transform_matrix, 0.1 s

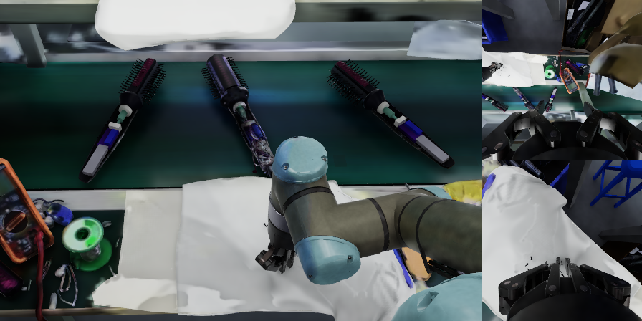R 428 -80 20, 0 1 -100, -64 77 0, 14. L 370 372 409, 48 2 -88, -1 100 1, 88. Camera -11 23 880, 62 -3 -78, -3 -100 1
right matrix: -0.769 -0.639 -0.001 0.428 -0.639 0.769 0.005 -0.080 -0.003 0.005 -1.000 0.020; gripper: 0.014
left matrix: -0.879 -0.010 0.476 0.370 -0.003 1.000 0.015 0.372 -0.476 0.012 -0.879 0.409; gripper: 0.088

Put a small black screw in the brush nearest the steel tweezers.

right matrix: -0.769 -0.639 -0.001 0.428 -0.639 0.769 0.005 -0.080 -0.002 0.004 -1.000 0.017
